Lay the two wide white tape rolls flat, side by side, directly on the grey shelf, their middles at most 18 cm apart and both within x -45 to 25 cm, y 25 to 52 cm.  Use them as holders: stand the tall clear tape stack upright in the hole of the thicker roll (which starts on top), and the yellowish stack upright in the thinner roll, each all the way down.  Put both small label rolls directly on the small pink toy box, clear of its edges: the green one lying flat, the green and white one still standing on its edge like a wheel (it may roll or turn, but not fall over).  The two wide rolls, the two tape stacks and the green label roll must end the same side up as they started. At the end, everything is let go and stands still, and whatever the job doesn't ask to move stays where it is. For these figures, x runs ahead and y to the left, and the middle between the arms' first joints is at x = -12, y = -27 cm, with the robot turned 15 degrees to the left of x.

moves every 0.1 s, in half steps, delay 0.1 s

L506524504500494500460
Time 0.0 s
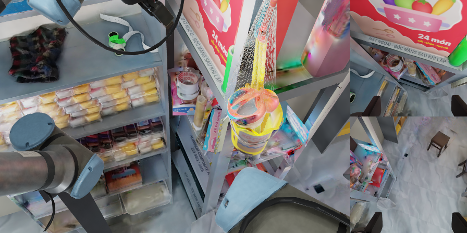C555 R589638300535589530565500424088 L492633414536587534565503424087

L513546510499488498460
L522582517500480496460
L525598520500474496462
L525616520502470495478
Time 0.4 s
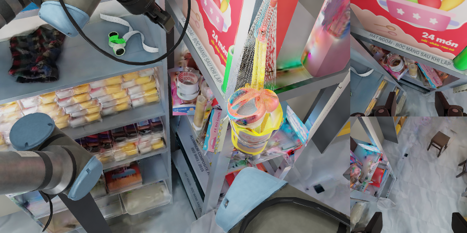C555 R589638300535589530565500424088 L494642416535586537571502430048

L525618520502470493486
L521622522503470490500
L521624520503470490500
L516624518503470492500
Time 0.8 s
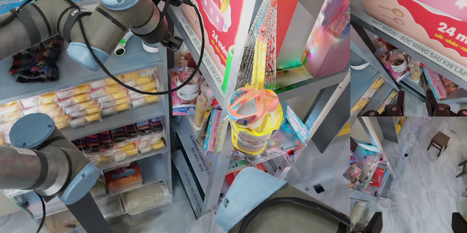C555 R589638300535589530565500424088 L498664420531584545583499445030

L513624516503470492500
L511624517505470491500
L511624517506468489500
L510624515507470491500
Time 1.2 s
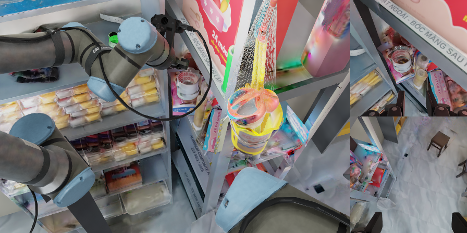C555 R589638300535589530565500424088 L501687424526581553592495462030

L510626515507468491500
L513626516508470493500
L516624518509468490500
L516620519510470492500
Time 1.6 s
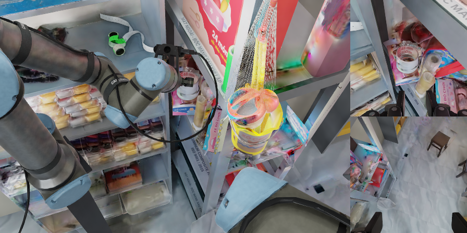C555 R589638300535589530565500424088 L503709427519577561598491481030

L516616519510470492500
L517602517509474494500
L517590515507476495500
L512550508503486497500
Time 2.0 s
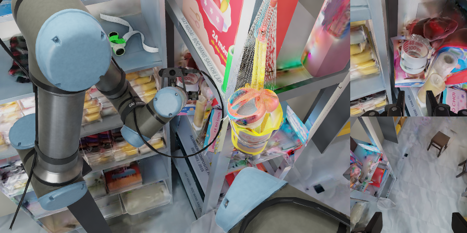C555 R589638300535589530565500424088 L506729430511572568599487498030

L506522504501494497500
hold
hold
hold
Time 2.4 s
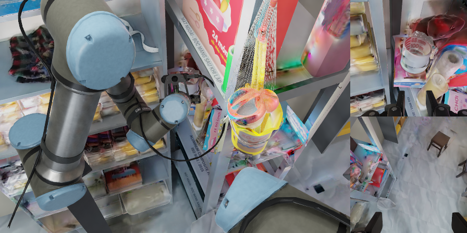C555 R589638300535589530565500424088 L507734431509571569599486502030

hold
L499506509500494496500
L499514520500488489500
L499522535501478480500
L500528543501474476500
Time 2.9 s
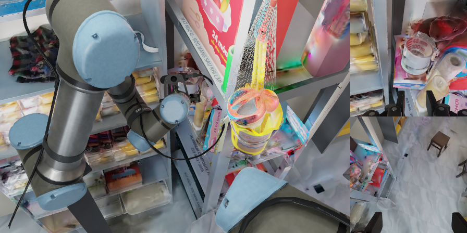C555 R589638300535589530565500424088 L507735433508571570598482507030

L499532552505470474500
L500534556505468474500
L502534559507468474500
L502534559507468474500
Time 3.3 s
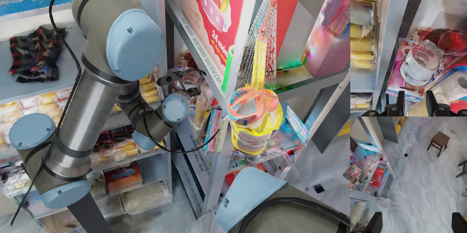C555 R589638300535589530565500424088 L507741442506568573591466524030

L500530554507472480500
L500526549507476484500
L501514530503486492500
L501506514502494495500
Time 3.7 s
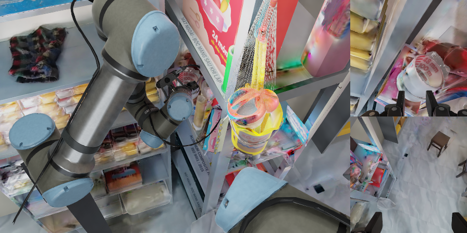C555 R589638300535589530565500424088 L507747451502564576581454536030

hold
hold
hold
hold
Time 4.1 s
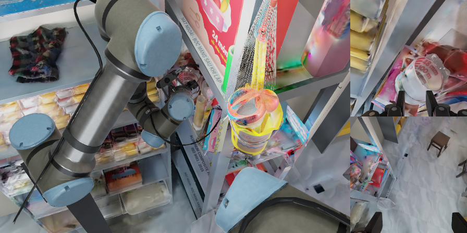C555 R589638300535589530565500424088 L507747452502564577580453537030

L498512527501490497500
L497522553504480494500
L501544579506474493500
L504556582508476493500
L507560566504484494500
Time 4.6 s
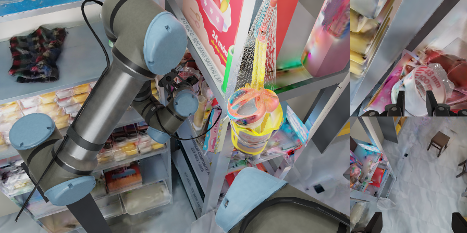C555 R589638300535589530565500424088 L507752462495562578574449545030

L505552545503490497500
L504530520500498500469
L504512509500498500469
L500498500500500500471
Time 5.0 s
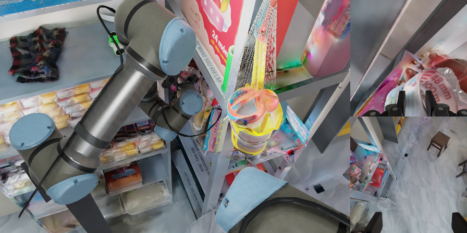C555 R589638300535589530565500424088 L508760469492561579570447548021

L500498500500500500487
L503496501502500499490
L502498499502500499490
L502498499502500499490
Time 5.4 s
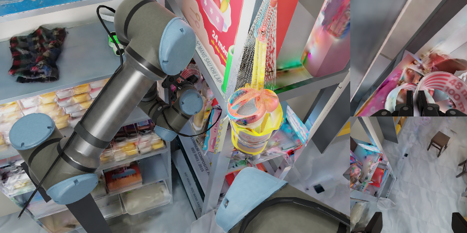C555 R589638300535589530565500424088 L508760469491561579570447548009

hold
hold
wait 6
L493488494498498501490
L489476487
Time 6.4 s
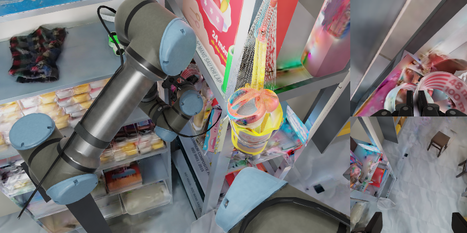C555 R589638300535589530565500424088 L508760469492561579570447548009

L477470479499494503490
L471472475500490506490
L470472469498490507490
L476470466496492506490
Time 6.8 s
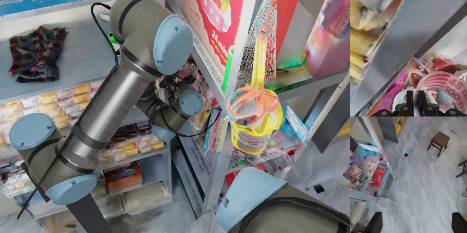C555 R589638300535589530565500424088 L504756465486561578569450551009

L485460456493496503490
L490452448491498504490
L496440439490502502490
L496438439490504502490
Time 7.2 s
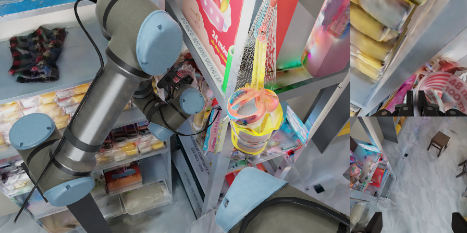C555 R589638300535589530565500424088 L501749457483564575570454555009

L490430435487506501490
L484422431485508500490
L470414430483508500490
L463410433483506500490
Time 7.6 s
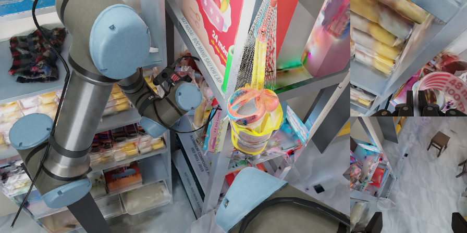C555 R589638300535589530565500424088 L498736445485570570572460556009

L444406440484502504490
L433404445486500503490
L418404455488496507490
L412406462488494507490
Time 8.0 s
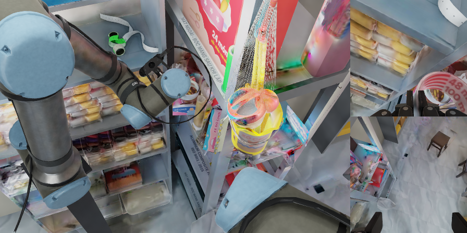C555 R589638300535589530565500424088 L488719434484576563574467559009

L403410472491490510490
L398416476494488511490
L389426486494486513490
L386432493495484515490
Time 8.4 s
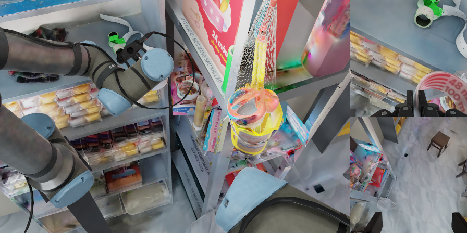C555 R589638300535589530565500424088 L471704429475578557572476565009

L380450506495484515490
L378462512496482517490
L377482521495484515490
L378494522494484513490
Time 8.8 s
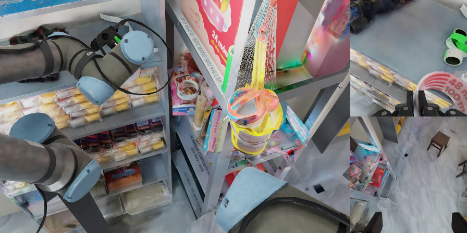C555 R589638300535589530565500424088 L449695430462577551567485572009

L382506523493488509490
L390506522492488507490
L406504518493492505490
L416502516494492502490
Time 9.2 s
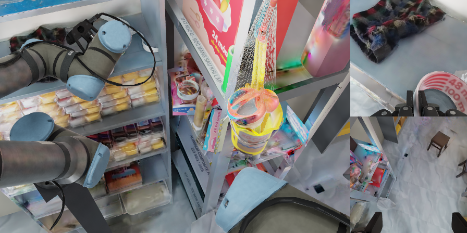C555 R589638300535589530565500424088 L428695434454577545562492578009

L451502506
L479502502
hold
hold
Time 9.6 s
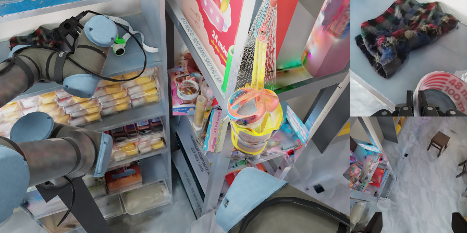C555 R589638300535589530565500424088 L420696435452577542560494580009

hold
L489498504502496506490
L478496511505492513490
L464496508507490517490
L460498503506490515490
L458504493504492511490
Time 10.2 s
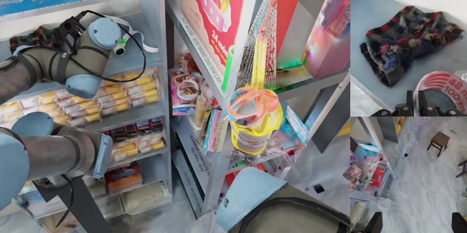C555 R589638300535589530565500424088 L416695436445572542557496582009

L461510489504494509490
L472520489502498506490
L483522494
L493516498
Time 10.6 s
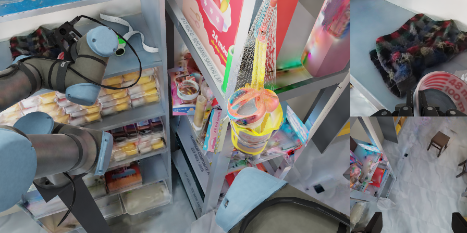C555 R589638300535589530565500424088 L410697435440568542554497584009

L497506499
hold
hold
L501500502500498500521
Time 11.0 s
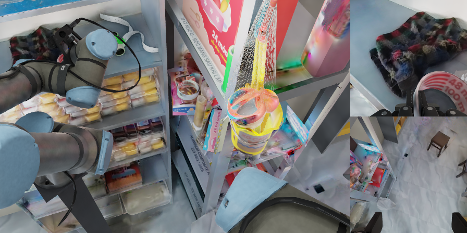C555 R589638300535589530565500424088 L409698434440568542554497584009

L501500502500498500521
L501500502500500500521
L500498500500500500510
hold
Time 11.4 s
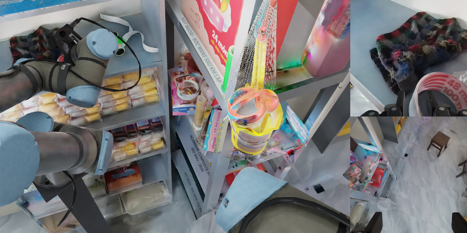C555 R589638300535589530565500424088 L409698435440568541554497584030

hold
hold
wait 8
L506488500
L515476500
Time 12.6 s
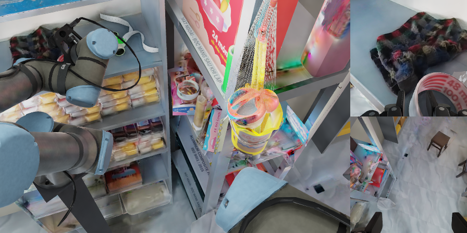C555 R589638300535589530565500424088 L409698435439568541554497584030

L527472498501504497500
L535478495
L551492488500506496500
L565502485502508495500
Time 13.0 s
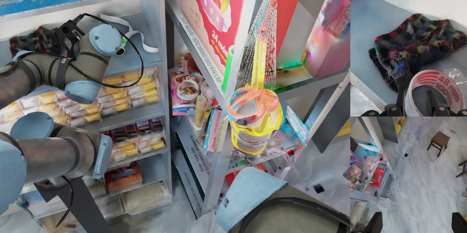C555 R589638300535589530565500424088 L414694434441569543555496583030

L581520483502512493500
L590530484503514490500
L603546488501514487500
L610556491500516485500
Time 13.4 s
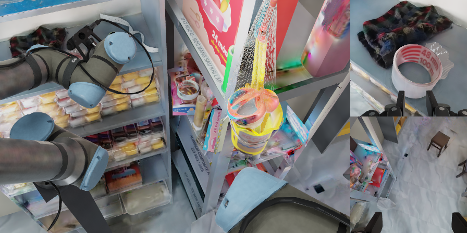C555 R589638300535589530565500424088 L429697431448571548561492579030

L613566498500518485500
L611570504503518486500
L607574509503516486500
L603576511503516486500
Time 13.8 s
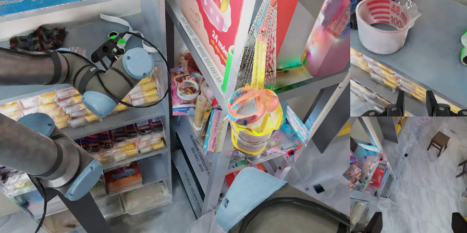C555 R589638300535589530565500424088 L449708431460574554568484572030

L602578518501516487500
L601578522504514488500
L599578528504512488500
L600580530506512489500
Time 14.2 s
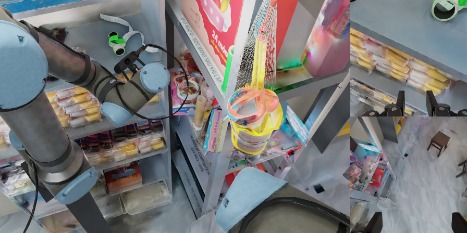C555 R589638300535589530565500424088 L468722435472576559573477565030

L597580533506510489500
L595582534509510490500
L590582538511508489500
L589586540512508491500
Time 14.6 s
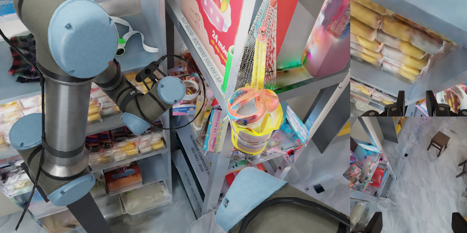C555 R589638300535589530565500424088 L486736441481575564575469558030

L581584548512504491500
L574584552512502493500
L554574554510500494500
L537562550509500496500
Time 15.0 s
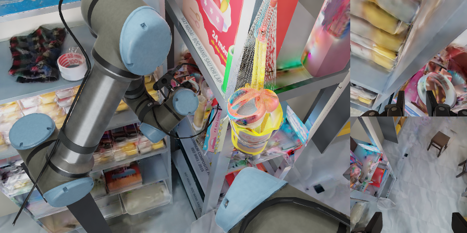C555 R589638300535589530565500424088 L500751450487570570574460554030

L514534531
L505516513
hold
hold
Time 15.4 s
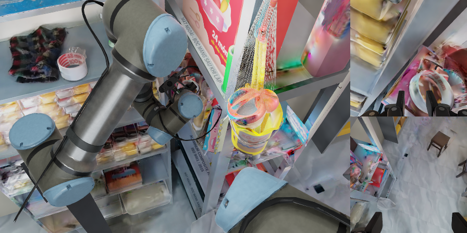C555 R589638300535589530565500424088 L504757455488568572574457552030

L501520523502494499500
L504538548503488497500
L508562564505484496500
L510572563505486496500
L506570549504490499500
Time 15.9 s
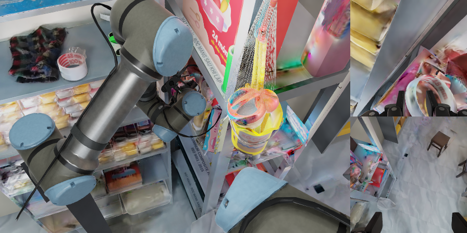C555 R589638300535589530565500424088 L505764463484567573570455556030

L504560537
L500534517500498500470
L498516507500500500470
L498500501500500500471
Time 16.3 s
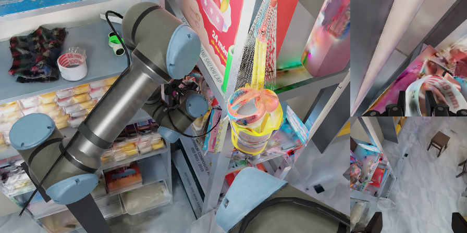C555 R589638300535589530565500424088 L506774469482566573567454558020

L500500500500500500488
L500500500500500500489
L500500500500500500489
L500500500500500500489
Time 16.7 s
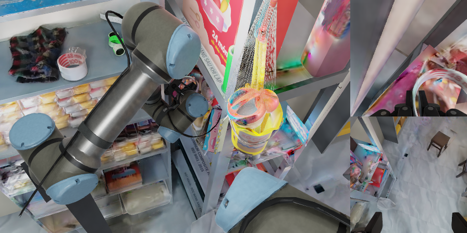C555 R589638300535589530565500424088 L506774469482566573567454558011

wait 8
L496484489
L492470480
L486456469
L485454467
L481448458502502499490
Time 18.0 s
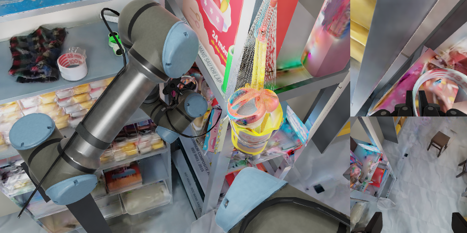C555 R589638300535589530565500424088 L504769465482566573567454558011

L481442452502504499490
L484438448499506498490
L488438449499506498490
L495438448498508501490
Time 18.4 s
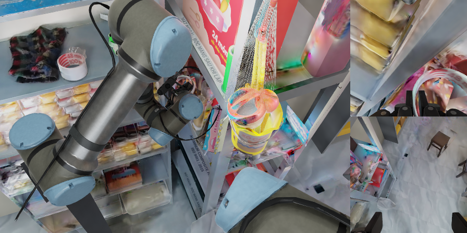C555 R589638300535589530565500424088 L501759457484566573569454556011

L500436446498508501490
L503426443499510503490
L503420441499512503490
L490408437500516504490
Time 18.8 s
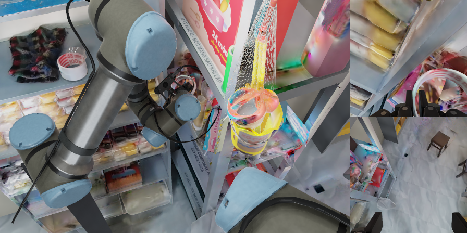C555 R589638300535589530565500424088 L501747447488567573572455553011

L477400436498516507490
L457396440499516509490
L445396447500514511490
L429400461503510514490
